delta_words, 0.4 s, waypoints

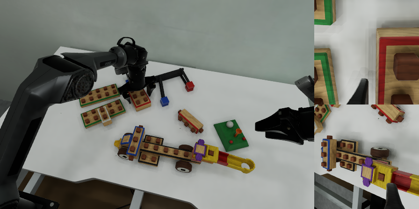R 262 418 219, -59 76 27, 78 62 -8, 41. L -73 616 471, 0 100 0, 90 0 43, 77. Camera 643, 0 82 57, 100 0 0

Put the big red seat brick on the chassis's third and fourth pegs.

R right 0 tipaway 0 open 1 L down 1 close 55
